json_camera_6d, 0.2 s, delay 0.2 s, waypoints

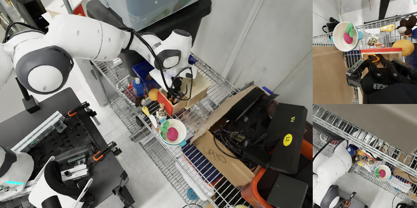R 74 -16 920, -7 72 69, -53 -61 59, 36. Camera 855, 0 -51 -86
{"arm": {"position": [0.074, -0.016, 0.920], "rotation": [-0.846, 0.324, -0.422, -0.528, -0.608, 0.592], "gripper": 0.036}}

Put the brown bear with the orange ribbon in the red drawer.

{"arm": {"position": [0.080, -0.016, 0.928], "rotation": [-0.848, 0.332, -0.412, -0.526, -0.613, 0.589], "gripper": 0.047}}
